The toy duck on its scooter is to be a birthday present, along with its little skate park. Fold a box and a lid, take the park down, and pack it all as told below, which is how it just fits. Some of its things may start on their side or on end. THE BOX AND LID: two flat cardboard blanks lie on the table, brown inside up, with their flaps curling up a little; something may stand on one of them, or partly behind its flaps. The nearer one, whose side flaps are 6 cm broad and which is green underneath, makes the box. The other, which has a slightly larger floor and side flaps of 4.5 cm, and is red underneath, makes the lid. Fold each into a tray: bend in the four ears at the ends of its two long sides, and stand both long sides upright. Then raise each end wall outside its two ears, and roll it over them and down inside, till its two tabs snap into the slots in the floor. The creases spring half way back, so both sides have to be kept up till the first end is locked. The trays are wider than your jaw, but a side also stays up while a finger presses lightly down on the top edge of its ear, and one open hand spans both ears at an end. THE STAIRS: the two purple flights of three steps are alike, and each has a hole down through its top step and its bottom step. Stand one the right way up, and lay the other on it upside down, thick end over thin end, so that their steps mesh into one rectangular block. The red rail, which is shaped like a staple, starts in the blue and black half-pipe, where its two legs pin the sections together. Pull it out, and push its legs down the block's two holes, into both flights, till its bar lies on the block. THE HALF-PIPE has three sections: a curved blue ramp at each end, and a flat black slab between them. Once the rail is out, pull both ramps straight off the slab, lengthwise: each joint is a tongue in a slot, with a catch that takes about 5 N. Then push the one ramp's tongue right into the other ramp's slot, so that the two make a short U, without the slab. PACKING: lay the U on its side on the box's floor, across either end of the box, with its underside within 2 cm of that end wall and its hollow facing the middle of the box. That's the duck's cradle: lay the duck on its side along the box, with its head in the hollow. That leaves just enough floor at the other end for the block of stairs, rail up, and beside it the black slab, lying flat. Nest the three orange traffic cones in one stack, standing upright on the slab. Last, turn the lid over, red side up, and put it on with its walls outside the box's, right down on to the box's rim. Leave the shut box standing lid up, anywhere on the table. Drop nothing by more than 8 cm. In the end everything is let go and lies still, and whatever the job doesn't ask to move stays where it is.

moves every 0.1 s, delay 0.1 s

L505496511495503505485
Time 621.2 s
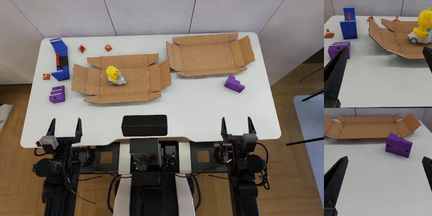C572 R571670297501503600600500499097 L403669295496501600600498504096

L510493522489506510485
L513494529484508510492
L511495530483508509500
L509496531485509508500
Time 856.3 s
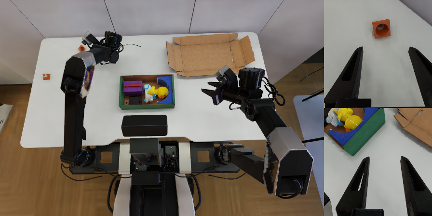C572 R541662328439560552571513569041 L402692391423543547554504584060

L495505505502493500500
L495506504502493500500
L495506505502493500500
L496506504501495500500
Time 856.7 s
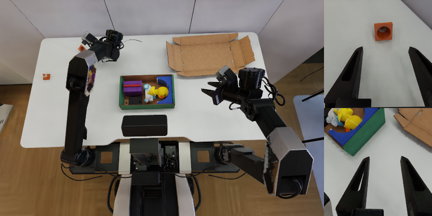C572 R541662328439560552571513569041 L400693392419542541545500589060

L498504502
L500502500
hold
hold
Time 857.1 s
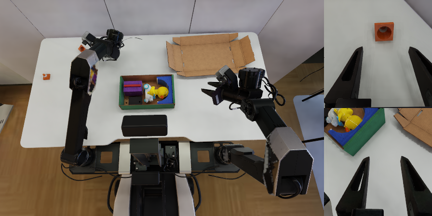C572 R541662328439560552571513569041 L399694393418542539543500591060

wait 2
L492504504501499500500
L485508508
L480510508500498500500
L482510506499497500500
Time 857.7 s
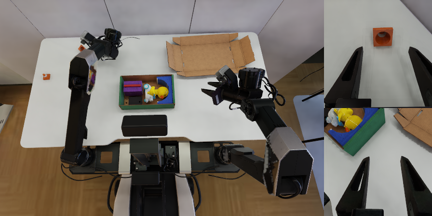C572 R541662328439560552571513569041 L396695395417541538541499591060

L487508506
L494505504
L495504504
L495504504500499499500
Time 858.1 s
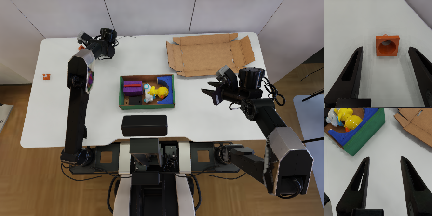C572 R541662328439560552571513569041 L391697396416541536539500592060

L493504504
L492505504
L493505504
L493505503500499500500
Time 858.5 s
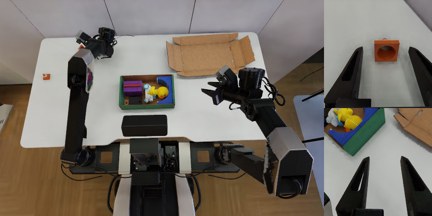C572 R541662328439560552571513569041 L389698398416541535538500592060

L496503502500499500460
L498502501500500500460
L500501500500500500460
L500500500500500500471
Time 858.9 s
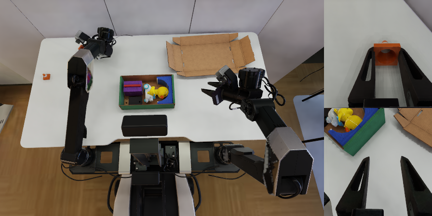C572 R541662328439560552571513569041 L388699398416541535538499593029

L500500500500500500471
L500500500500500500471
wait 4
R492497502495500503500 L505487496500502498490
R483494505490501505500 L510473492501504496490
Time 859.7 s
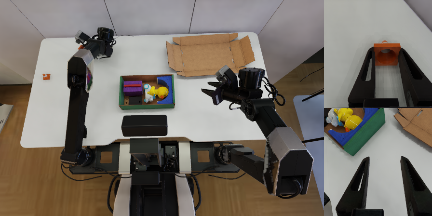C572 R540662328439560552572514568041 L388699398416541535538500593029

R480493506490500505500 L511466491502504496490
R478492507488500506500 L518466488505507493490
R475491508486501507500 L524473483505512490490
R481493507491500505500 L518480484503509493490
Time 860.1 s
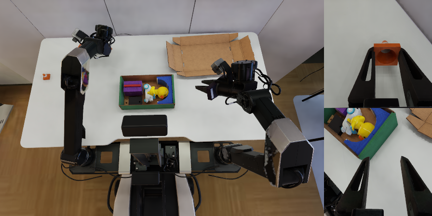C572 R533660330435562543572532562041 L393692395422547542545494589029

R480493506490500505500 L518477483505510492490
R476492507486501508500 L523478482506513490490
R480493507491499506500 L517483483504509493490
R480494506490500505500 L519479484505510493490
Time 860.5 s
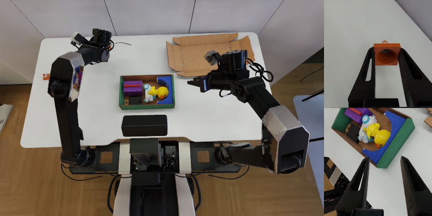C572 R525657332430563534569547555041 L400686388435553555556485581029

R476492506485501507500 L523479482506514491490
R481493506491499505500 L517484484504510494490
R481495507490500505500 L518480484506510494490
R475492507485501508500 L523480482506515493490
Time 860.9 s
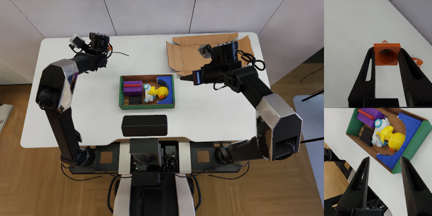C572 R518655334426562525566561545041 L408681383449555567566474571029

R480493506491500505500 L516486484504511495490
R480495507491500505500 L516481485506510494490
R475491507486501508500 L523480482507514493490
R470489509484501509500 L527479476507517493490
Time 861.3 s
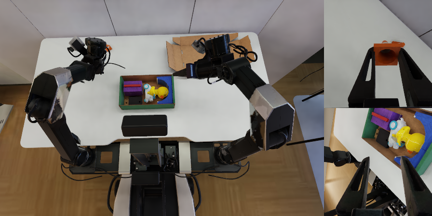C572 R510652335421559516561573531041 L416676378466554577574465557029

R470491509483501508500 L527476476509518493490
R470490509484501509500 L525476477509518494490
R469490509484501509500 L525478476509517494490
R469490509485501509500 L525478477510517494490
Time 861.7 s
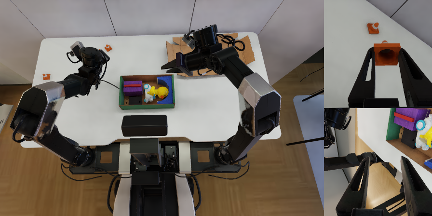C572 R498648338414551504552585508041 L427669371491547588582454533029

R469490509485500509500 L525478476510518495490
R470490509485500509500 L525479477510517496490
R470490510484501509500 L525479477511517496490
R469490509484501509500 L525480477511518496490
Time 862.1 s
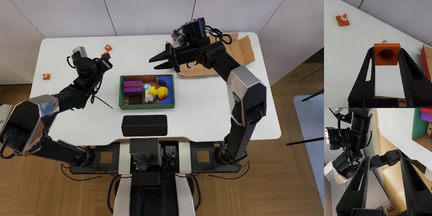C572 R487644341409540495541590485041 L437662363516535592584446506029

R469490508485501510500 L524481477511517496490
R481495504492500506500 L523481477511516497490
R493500501 L524481477511516497490
R498502500 L524481478512516497490
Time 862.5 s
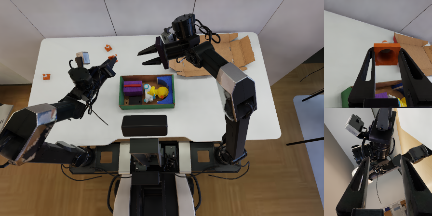C572 R478640343405530491531590469041 L448655355539521590580444478029

R499501500 L523482478512516498490
L514490486507510499490
L512491488507508499490
L514489487508510499490
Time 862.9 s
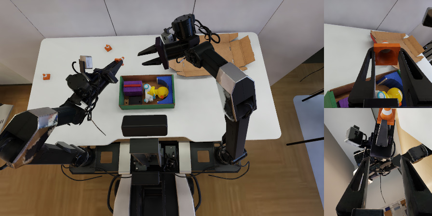C572 R478640343405530491531590469041 L455649349555508583573447457029

L515490487508510499490
L508494492504506499490
L507497493503505500490
L508496493504505500490
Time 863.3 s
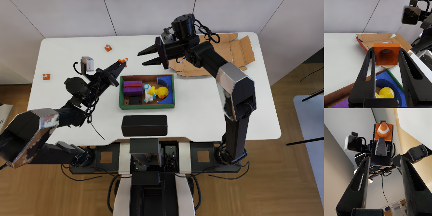C572 R478640344405530491531590469041 L460645345564500577567451445029

L508496493504505499490
L507497494503504500490
L507498495503504500490
L507497494503504500490
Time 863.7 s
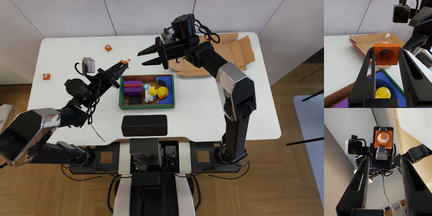C572 R477640344405530491531590469041 L462644343568496573563453438029

L506498495503504500490
L505498495502503500490
L503499498
L502500499
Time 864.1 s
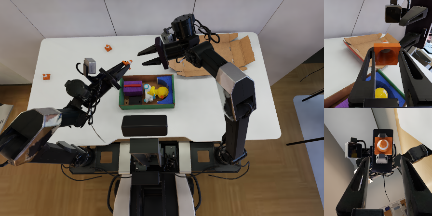C572 R477640343405530491531590469041 L464643341571494570561455434029

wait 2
R490503499
R483505499
R481506499500499499500
R489504501
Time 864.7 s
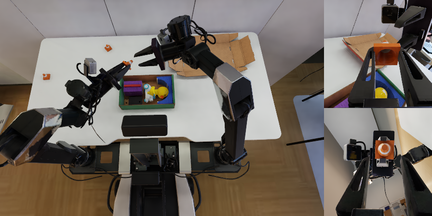C572 R473641343405530490532590470041 L465643341571494570561455434029

R491502501
R492502501
R491503500
R492503500500500499500
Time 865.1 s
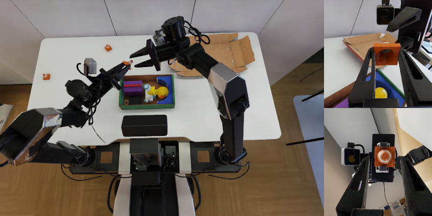C572 R470643342405531489533590470041 L465643341571494570561455434029

R492503500
R493502501
R493502501
R495502501
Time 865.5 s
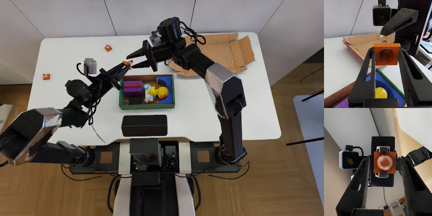C572 R467644342406531489533589470041 L465643341571494570561455434029

R497501500501500500460
R500500501501500500460
R500500501500501500475
R500500502500501500484
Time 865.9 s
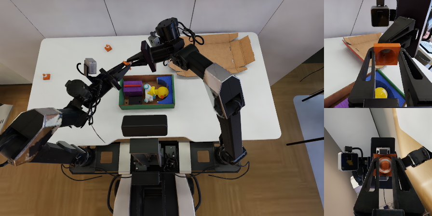C572 R466644342406531488533589470017 L465643341571494570561455434029

R500500502500500500484
R500500502500500500484
hold
hold
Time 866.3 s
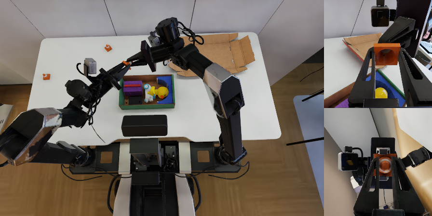C572 R466644342406531488534589470017 L465643341571494570561456434029

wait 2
L500500499500501500516
L500500499500501500516
L500500499501500500513
hold
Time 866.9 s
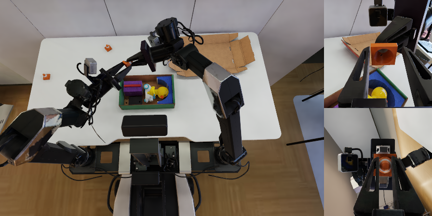C572 R465644342406532488534589470017 L465643341572493569560456433043

R501498499
R501498499
hold
L493501495
L488501490
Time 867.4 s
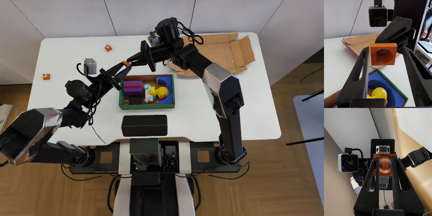C572 R465644342406532488534589470017 L465643340572494570560456434044

L487500488
L488496489
L490497490
L491497492
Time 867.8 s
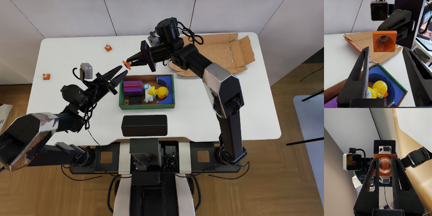C572 R465644342406532488534589470017 L461644337571494570561456434044

L492497493
L493497494
L493497494
L493498494
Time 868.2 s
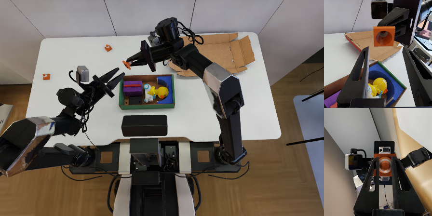C572 R466644342406531488534589470017 L458644334571494570561456434044

L495497496
L498498498
L499498499
L500498499
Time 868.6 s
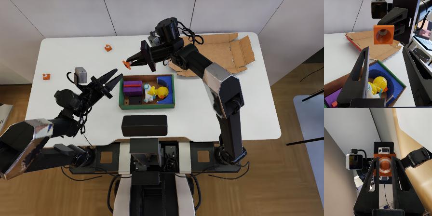C572 R466644342406531488534589470017 L457644333571494570561456434044

L499498499
L499498499
L500498499
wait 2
R500504498505497499490 L494508511497499504500
R499508496510494498490 L488516523495499509500
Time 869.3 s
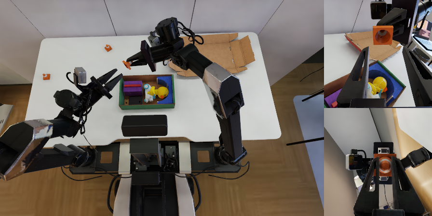C572 R466644342406532488534590472017 L457644333572495569561456434044

R498508496510494498490 L485517529494497510500
R498509496509494498490 L485519531493496510500
R497510495510493497490 L485521531493497511500
R497510494509493497490 L485520530494497510500
